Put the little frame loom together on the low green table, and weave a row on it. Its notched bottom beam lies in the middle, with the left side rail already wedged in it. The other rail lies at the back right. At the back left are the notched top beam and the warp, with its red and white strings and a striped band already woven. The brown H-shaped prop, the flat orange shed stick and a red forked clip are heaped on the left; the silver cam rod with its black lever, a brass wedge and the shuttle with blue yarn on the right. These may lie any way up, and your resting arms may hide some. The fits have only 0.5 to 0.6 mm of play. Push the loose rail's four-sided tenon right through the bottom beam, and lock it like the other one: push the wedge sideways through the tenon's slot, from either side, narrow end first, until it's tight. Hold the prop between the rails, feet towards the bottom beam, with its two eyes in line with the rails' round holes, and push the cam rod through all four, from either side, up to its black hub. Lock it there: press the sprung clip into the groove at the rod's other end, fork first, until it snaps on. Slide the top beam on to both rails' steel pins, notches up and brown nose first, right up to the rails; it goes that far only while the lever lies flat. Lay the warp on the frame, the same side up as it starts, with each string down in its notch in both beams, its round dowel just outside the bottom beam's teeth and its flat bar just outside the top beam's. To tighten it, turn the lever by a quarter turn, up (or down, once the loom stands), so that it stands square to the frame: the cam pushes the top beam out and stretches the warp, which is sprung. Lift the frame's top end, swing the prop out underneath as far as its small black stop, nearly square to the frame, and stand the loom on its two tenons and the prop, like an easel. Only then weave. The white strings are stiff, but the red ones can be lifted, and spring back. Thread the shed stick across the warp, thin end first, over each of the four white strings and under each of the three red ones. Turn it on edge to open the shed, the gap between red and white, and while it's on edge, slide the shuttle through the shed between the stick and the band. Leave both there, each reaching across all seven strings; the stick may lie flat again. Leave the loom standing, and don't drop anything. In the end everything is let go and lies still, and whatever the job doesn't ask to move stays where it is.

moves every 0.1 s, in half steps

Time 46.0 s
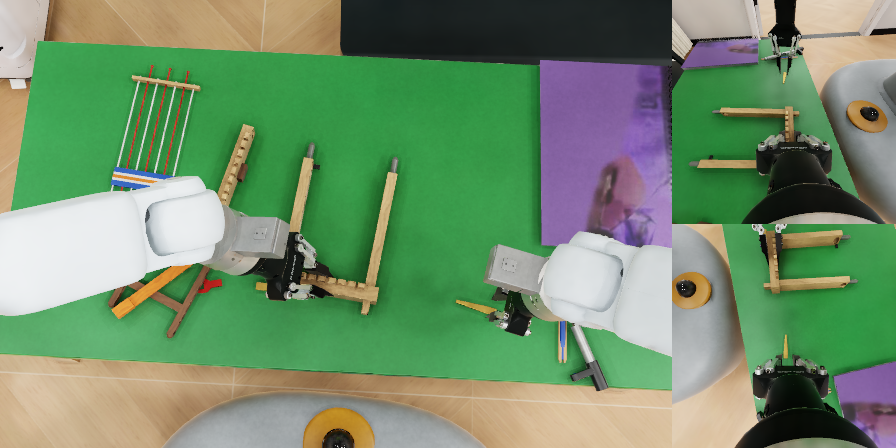C575 R556803299482598505527500596024e612656262 L501801306556582490482500402020e395684279

R500504496e493496509
R500504496e493496509
R500504496
R501504494
R501504494
R502504496
R502504496
R501504494
R501504494
R501504494
R501504494
R502504496
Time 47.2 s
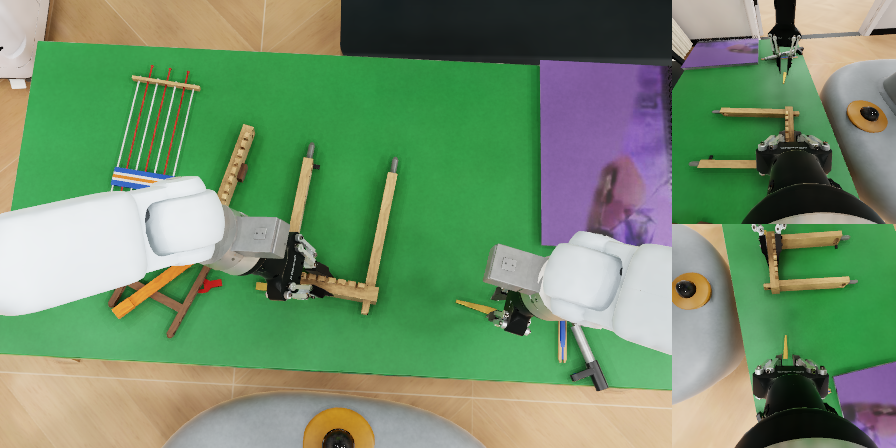C575 R556803299482598505527500596024e611656262 L501801306556582490482500402020e395684279

R502504496498500498476
R501504494498500498476
R501504494500500500485
R501504494500500500491
R501504494498500500491
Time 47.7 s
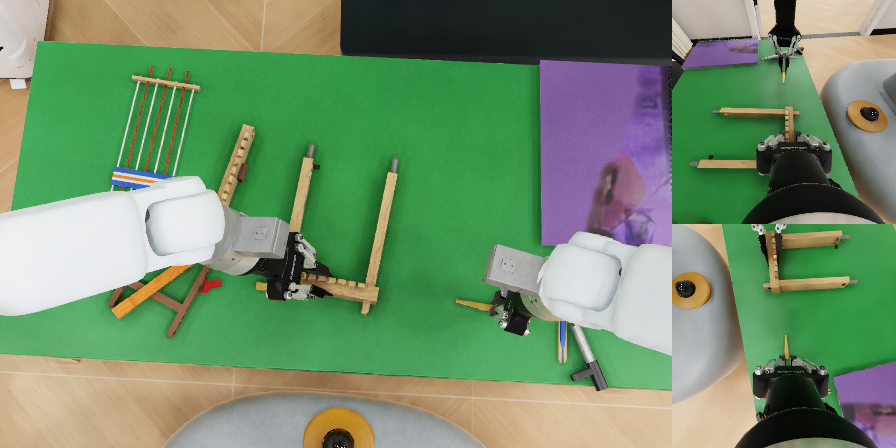C575 R556803299482598505527500596010e611656262 L501801306556582490482500402020e395684279

R501504494498500500491
R502504496
R500504496
R502504496
R501504494
R499486494
R497468494
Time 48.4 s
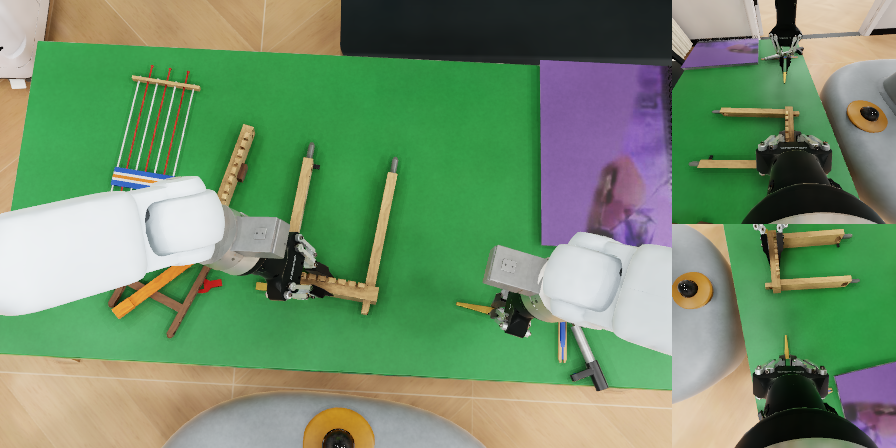C575 R556802298482598504527501596010e611655263 L501801306556582490482500402020e395684279

R476466499
R454472503
R415482495502496502491
R389486491502494502491e447500550
R390494485500494504491e439500553
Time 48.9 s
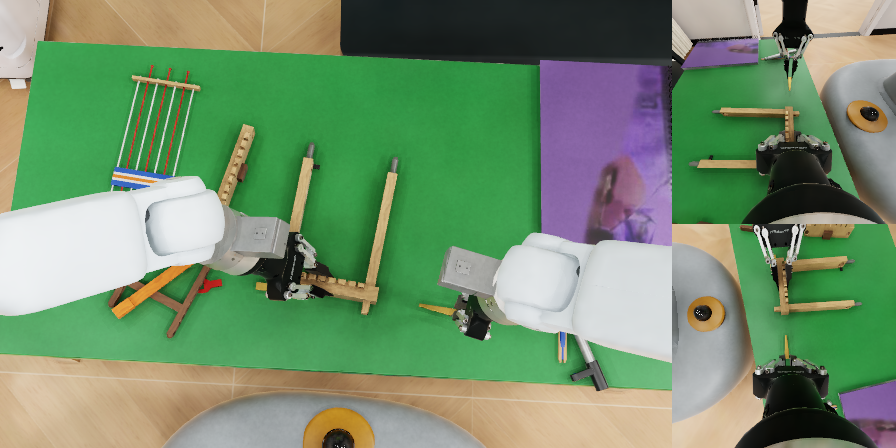C575 R540798296482598504527501596010e606654267 L501801306556582490482500402020e395684279

R408496487500494502491
R443512496
R462526500
R486522503e470504521
R492506503e477490514
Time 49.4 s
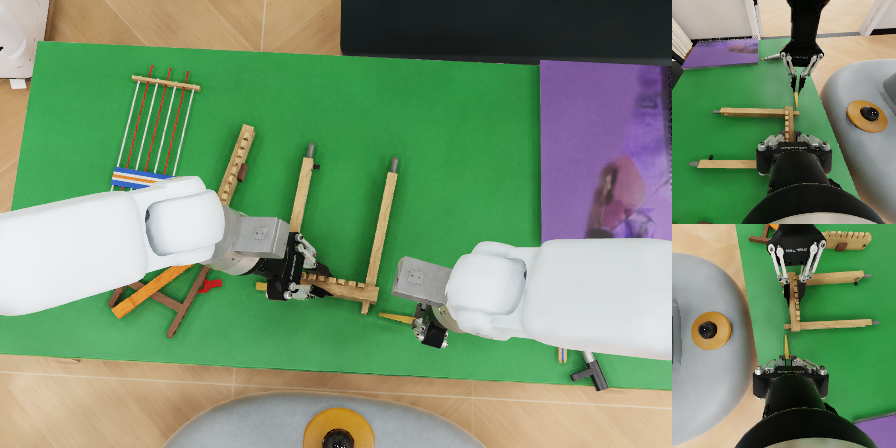C575 R529801294481598503525502597010e597656274 L501801306556582490482500402020e395684279

R503496508
R501496508
R499496506
R499496506
R498498504
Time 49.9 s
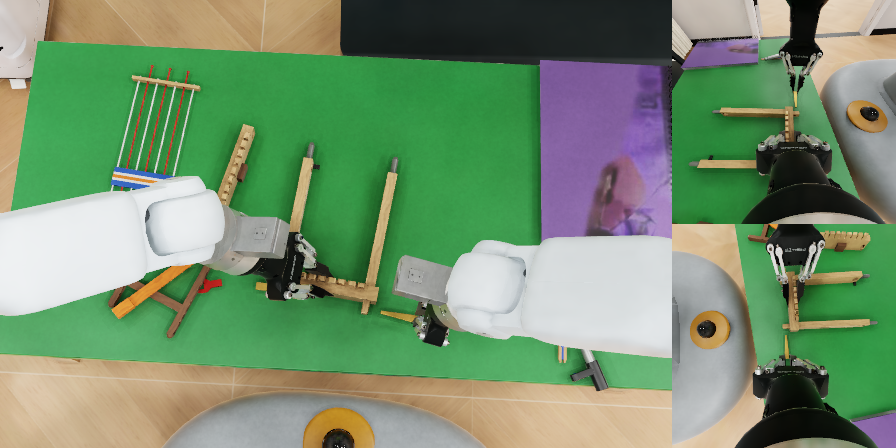C575 R529801295481598504525501597010e596655275 L501801306556582490482500402020e395684279

hold
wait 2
R496498504502502500491
R495496507502504500491
R490498503e477486512
R488500501e468482517
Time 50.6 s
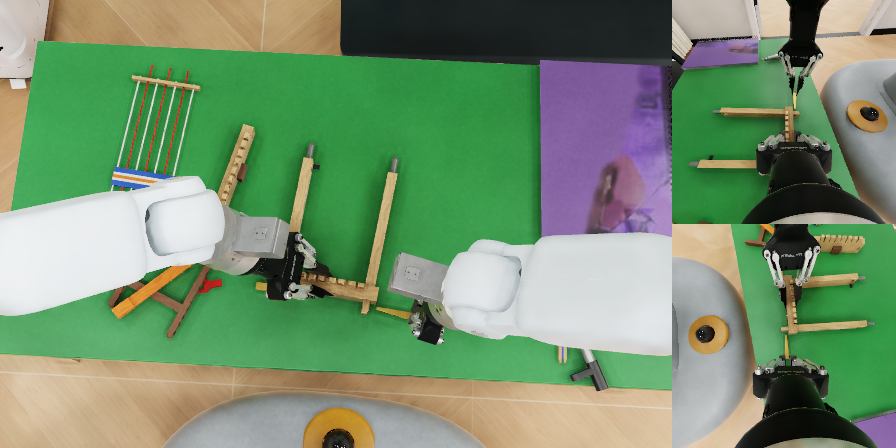C575 R527801296481598505527500596010e594654276 L501801306556582490482500402020e395684279

R493500507
R495500507
R490500505
R488500503e471488513
R486500503e467486513
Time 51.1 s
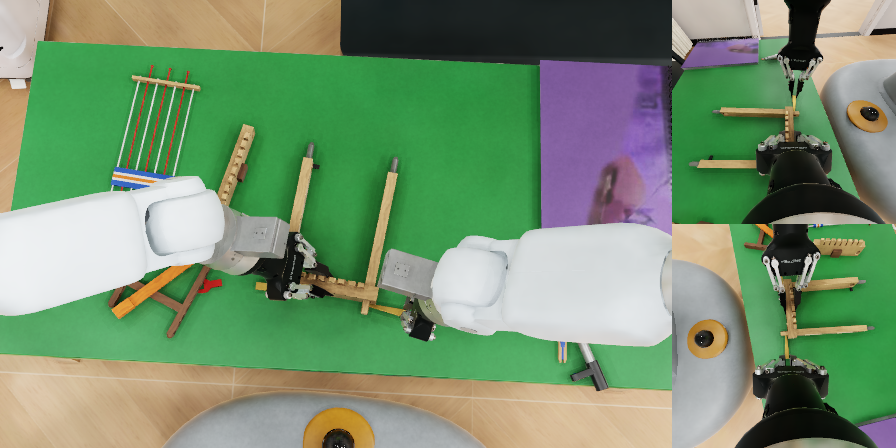C575 R525801297481598505527500596010e589652278 L501801306556582490483500402020e395684279

R488500505
R483498508
R481500506
R483500506
R486500503
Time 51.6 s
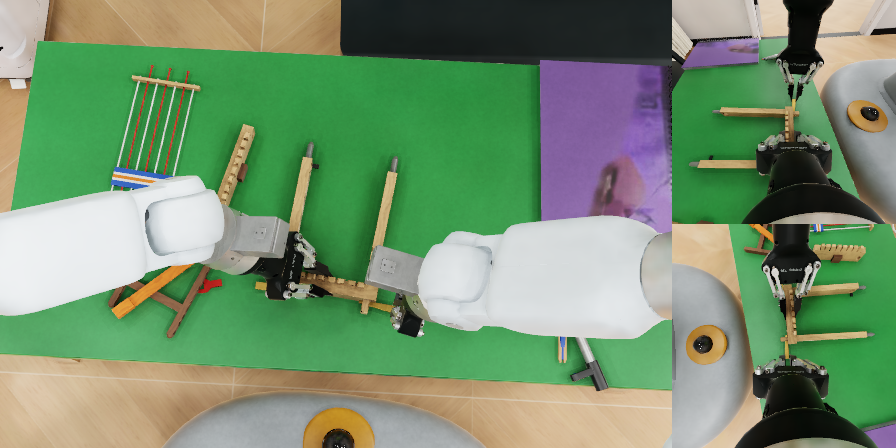C575 R522800298482598505527500596010e585652280 L501801306556582490483500402020e395684279

R486500503e483496508
R486500503e483496508
R488500503
R488500503
R492500503
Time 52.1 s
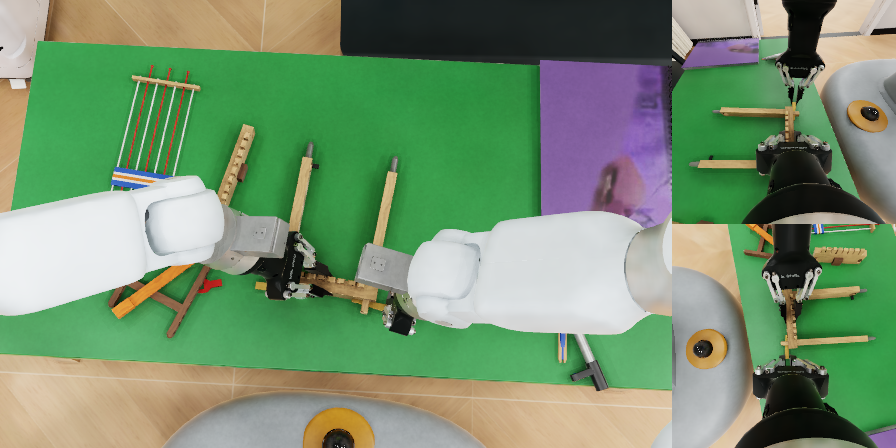C575 R519801299482598505527500596010e582652282 L501801306556582490483500402020e395684279

R492500501
R494500501
R494500501
R494500501
R494500501
R494500501
R496498500
R496498500
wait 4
R498500500500500500521 L502502496500500500514
R498500500500500500521 L502502496500500500511
R500500500500500500517 L502502496500500500509
R512504497500502498505 L509494491
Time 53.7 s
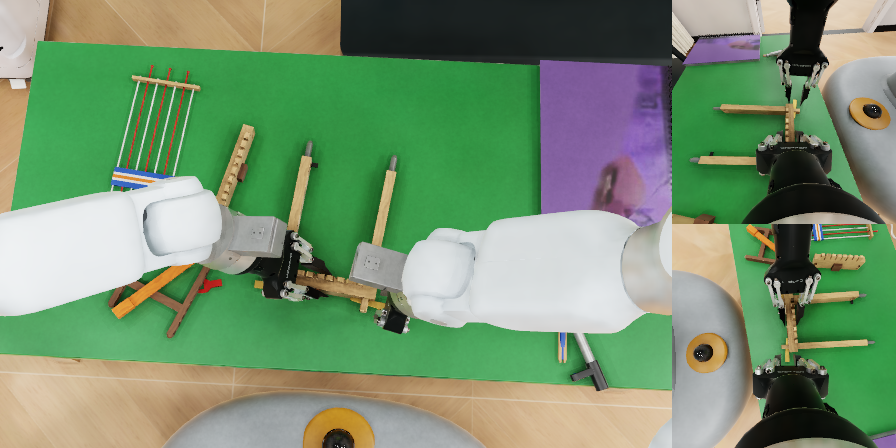C575 R517800299481598506526500597028e581652282 L499802307555583491484500401029e395684278

R512504497 L509494493
R510502497 L509496493
R506502499 L508496497
L506496497
L504498500
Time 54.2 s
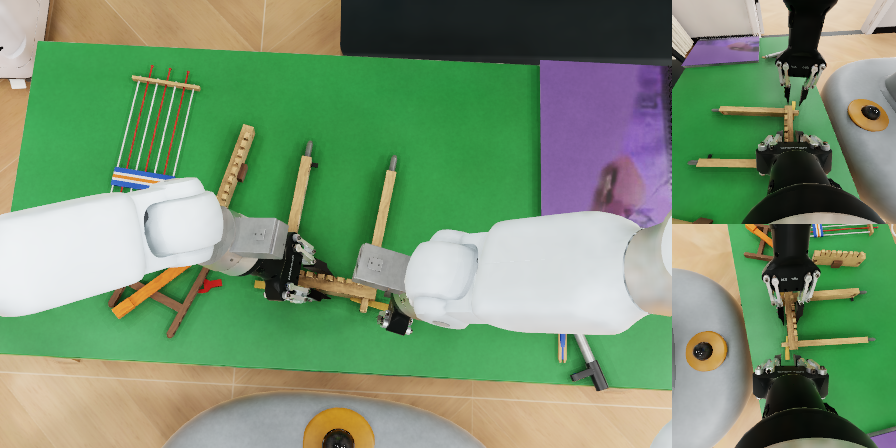C575 R518800299481598506527500596028e582652282 L500801306555583491483500401029e395684278

R506482497 L496482500
R510464497 L490466501
R535462490500510500500 L476446504500496502500
R558470482500520500500 L468436503500494504500
R593486464500532500500 L439446496502480516500
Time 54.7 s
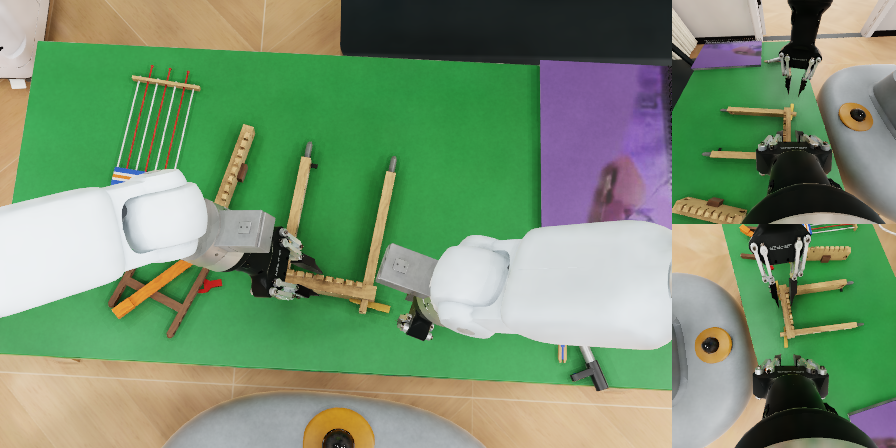C575 R527794296482598508537499593028e591647275 L494792306553585493488499401029e388678274

R612496456500540502500 L413460493503468528500
R625502449500544502500 L392478485501460532500e441476440
R626502451500546502500 L384488484498458534500e450484445
R624502451500546502500 L378496487494456537500
R626502455500546502500 L381498492494456537500
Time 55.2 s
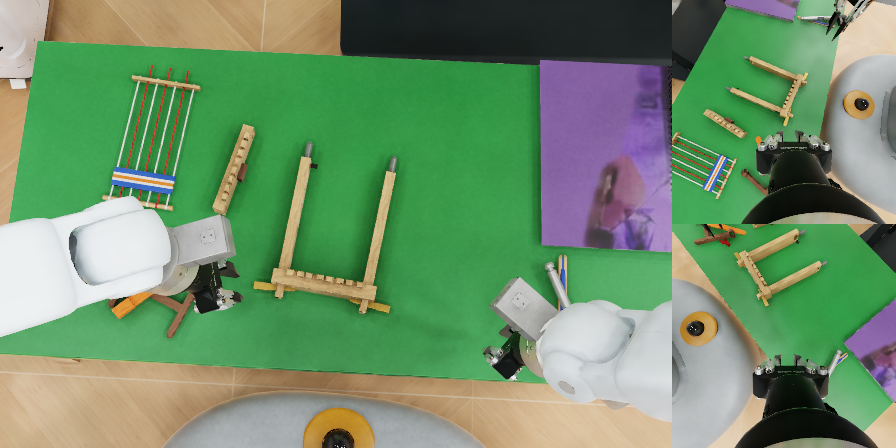C575 R555795286485598514566499575028e613646258 L469788304529596504523498403029e378670265

R626502455500546502500 L365506494490458539500
R626502457502546502500 L353510493488458539500
R618500460502544502500e570514360 L359514499488460535500e554412533
R613500464502542500500e560520357 L369518498485462532500e556436534
R582500479502532502500 L398516501489472525500
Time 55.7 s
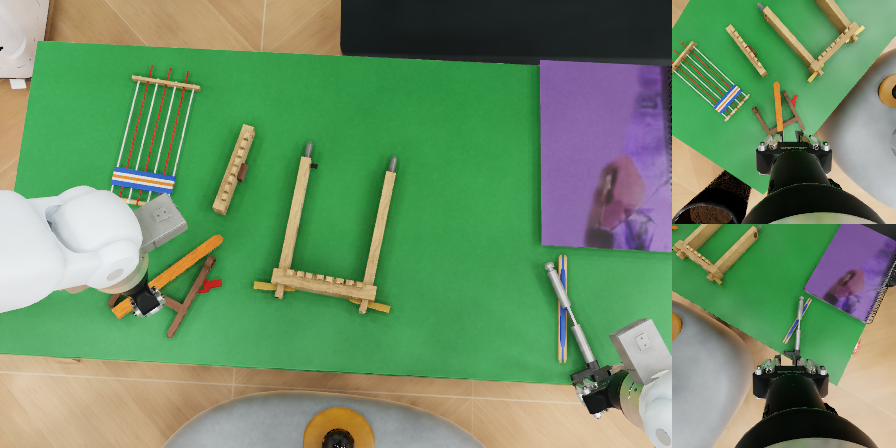C575 R587796274490598519591500542028e631648226 L437791300497600496559498419029e391645274

R559498490502522500500 L424514500494482517500
R530496499502510500500 L462508498497492508500
R512498503 L482504498e515488508
R503498506 L494500501e513488507
R500498504 L494498503
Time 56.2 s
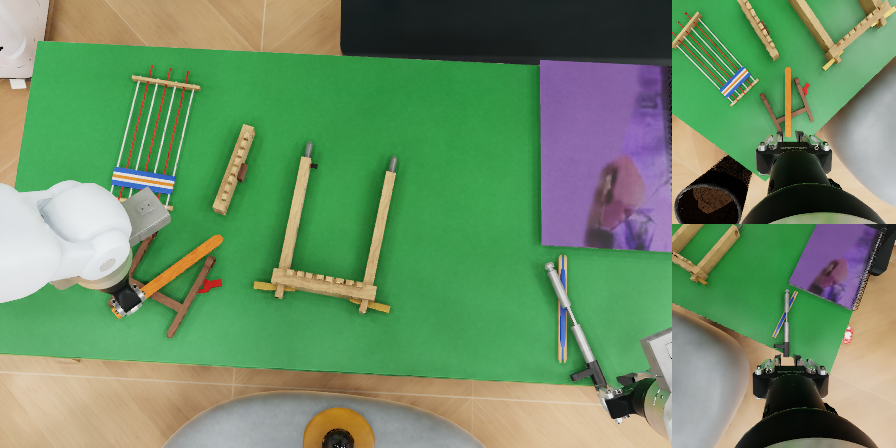C575 R592796273492598520593500536028e633649218 L430792300492599493563500423029e393644275

R498498504 L494500503
R498498504 L494500503
L494500503
hold
hold
hold
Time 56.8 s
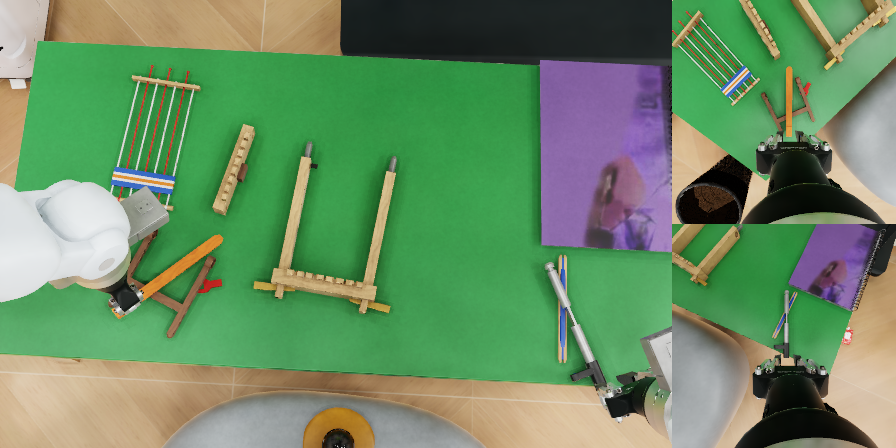C575 R592796273492597521593500536028e633649218 L430792300492599493564500423029e393644275

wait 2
R498510502 L500510498
R498520504 L500522496502500498500
R500530502 L500532496
R500534502 L497536494e539498530
R500528500 L498530496e554486535
